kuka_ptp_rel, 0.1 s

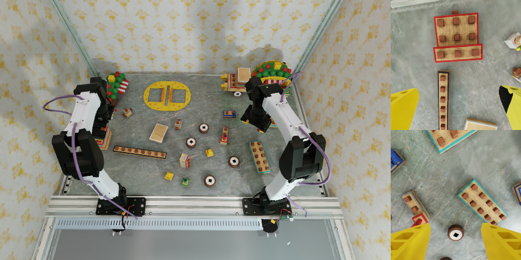R joints 12 95 86 -77 8 49, 307 -259 160, 8 -12 -99, -59 -80 5, 58. L joints 12 98 84 -74 -14 -77, 307 393 150, 0 25 -97, 100 -6 -1, 93. Camera -165 3 954, 49 -1 -87, 0 -100 1

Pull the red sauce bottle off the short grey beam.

R: PTP_REL {A1 1.85, A2 1.03, A3 0.36, A4 0.25, A5 -0.60, A6 -0.62}
R: GRIP(57.7)
